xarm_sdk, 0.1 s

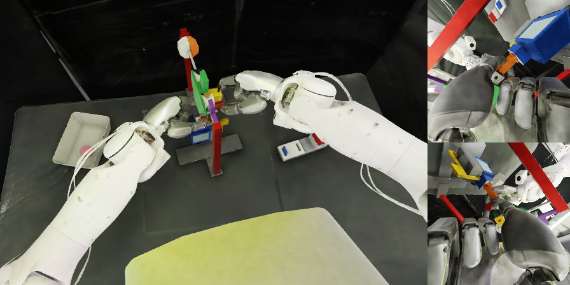R 542 -48 204, -3 74 -67, -100 -4 0, 12, tips -45 -86 194, -43 -105 195, -27 -77 97, -7 -79 92, 11 -86 82. L 535 -4 170, 5 -83 -56, 99 12 -9, 14, tips -44 82 192, -46 104 192, -27 78 98, -6 80 93, 13 86 84. Camera 171 32 800, 41 -7 -91, -17 -99 0
right.set_servo_cartesian([542.1, -48.4, 203.7, 179.7, 47.9, -88.0])
right.set_gripper_position(110)
right.move_thumb(-45.1, -85.7, 194.3)
right.move_index(-43.1, -105.2, 194.9)
right.move_middle(-27.2, -76.9, 96.7)
right.move_ring(-7.4, -79.1, 91.7)
right.move_little(11.3, -86.3, 81.5)
left.set_servo_cartesian([535.0, -4.4, 170.2, -171.1, 55.6, 104.5])
left.set_gripper_position(120)
left.move_thumb(-44.5, 81.8, 192.5)
left.move_index(-45.6, 104.4, 191.9)
left.move_middle(-26.6, 77.9, 98.5)
left.move_ring(-5.5, 79.6, 93.5)
left.move_little(12.5, 85.5, 84.1)

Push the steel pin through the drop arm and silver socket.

right.set_servo_cartesian([541.0, -45.5, 203.7, 179.7, 47.8, -88.0])
right.set_gripper_position(0)
right.move_thumb(-45.2, -85.5, 194.4)
right.move_ring(-7.5, -79.2, 91.5)
left.set_servo_cartesian([535.2, -4.2, 170.2, -171.1, 55.6, 104.4])
left.set_gripper_position(0)
left.move_thumb(-44.5, 81.7, 192.5)
left.move_index(-45.6, 104.3, 191.9)
left.move_ring(-5.4, 79.5, 93.6)
